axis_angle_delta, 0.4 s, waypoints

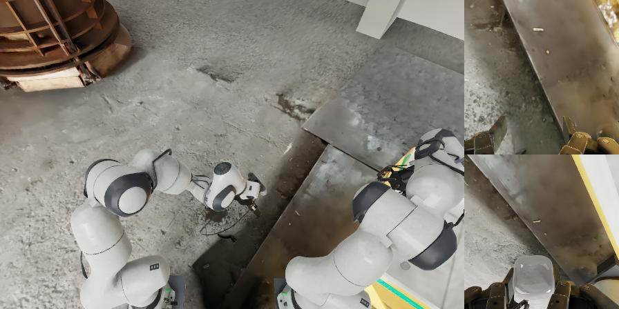R 384 -608 412, 1 57 -82, -90 -36 -26, 46. L 351 -121 233, -10 -44 -89, -83 -46 31, 70. Camera -111 -2 1353, 57 0 -82, 2 -100 2

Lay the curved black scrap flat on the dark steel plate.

right position: -8.3 -14.8 -0.3; rotation: -0.89 0.15 0.43 14.3; gripper: 0.6
left position: -4.9 10.0 -11.1; rotation: 0.74 -0.33 -0.58 26.8; gripper: 7.0
